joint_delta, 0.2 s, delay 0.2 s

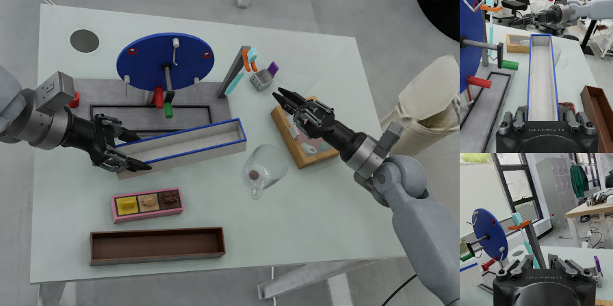R joints -45 50 3 67 53 -3 -42, 642 -221 134, 71 70 -12, 64 -70 -30, 25. L joints 15 -47 39 -66 -42 10 63, 521 55 88, -2 -84 -55, -98 -9 17, 52. Camera 161 195 880, 40 -33 -86, -13 -94 31

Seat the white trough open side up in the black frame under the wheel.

R609533440406365486612499 L410425555595655507507486
